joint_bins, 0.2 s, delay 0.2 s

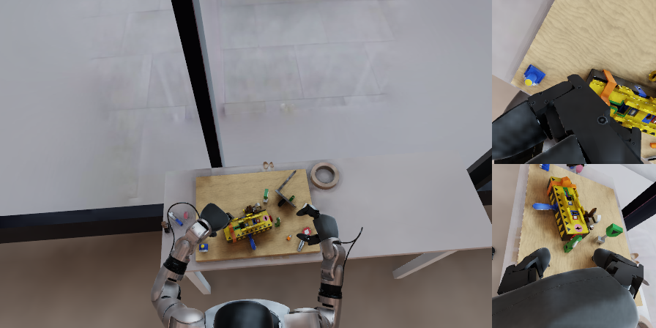R joints -4 -23 -18 -9 -21 2 26, 308 -181 149, 30 75 -59, 90 -2 43, 55, tips -14 43 129, -15 107 126, -47 34 57. L joints -33 35 -23 -3 51 -14 -41, 313 84 111, -16 -7 -98, 62 -79 -4, 23, tips 24 61 120, 28 91 124, 51 33 44. Camera -41 -21 1173, 49 0 -87, -3 -100 -2

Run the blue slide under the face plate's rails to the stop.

128 128 128 128 128 128 128 161 128 128 128 128 128 128 128 128 128 140 126 127 110 153 154 115 79 128 128 128 128 128 128 128 128 128
